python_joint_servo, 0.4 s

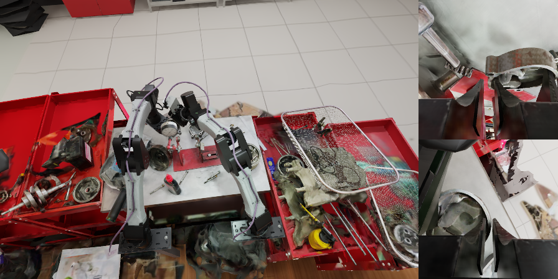R joints 25 134 107 -10 -28 -26, 527 91 90, 44 73 -53, 88 -46 10, 9. L joints -7 140 135 -81 3 -51, 461 139 85, 7 -6 -100, 69 -71 9, 15. Camera -130 -44 974, 51 -2 -86, -9 -100 -3
right.servo_j([0.440, 2.335, 1.862, -0.168, -0.484, -0.460])
right.gripper.move(0.009)
left.servo_j([-0.121, 2.447, 2.358, -1.406, 0.053, -0.892])
left.gripper.move(0.015)

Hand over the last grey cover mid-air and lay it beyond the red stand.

right.servo_j([0.440, 2.335, 1.862, -0.168, -0.488, -0.460])
right.gripper.move(0.000)
left.servo_j([-0.118, 2.455, 2.358, -1.400, 0.052, -0.886])
left.gripper.move(0.011)
